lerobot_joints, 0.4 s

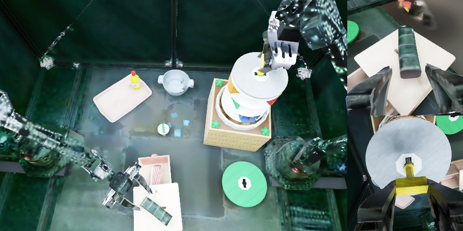R joints -39 -7 -28 2 126 147, 157 -249 422, -1 -1 -100, -100 6 1, 42. L joints -17 0 49 30 -27 -22, -172 68 140, -48 -76 -43, -85 53 0, 51. Camera -232 -27 927, 41 2 -91, 5 -100 1
{"right_j1.pos": -39.1, "right_j2.pos": -7.5, "right_j3.pos": -28.3, "right_j4.pos": 1.6, "right_j5.pos": 125.6, "right_j6.pos": 147.1, "right_grip.pos": 67, "left_j1.pos": -16.7, "left_j2.pos": -0.1, "left_j3.pos": 49.1, "left_j4.pos": 30.5, "left_j5.pos": -27.2, "left_j6.pos": -21.5, "left_grip.pos": 80}

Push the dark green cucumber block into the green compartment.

{"right_j1.pos": -39.1, "right_j2.pos": -7.5, "right_j3.pos": -28.3, "right_j4.pos": 1.6, "right_j5.pos": 125.6, "right_j6.pos": 147.1, "right_grip.pos": 0, "left_j1.pos": -17.4, "left_j2.pos": 2.1, "left_j3.pos": 47.3, "left_j4.pos": 28.5, "left_j5.pos": -27.7, "left_j6.pos": -19.9, "left_grip.pos": 82}
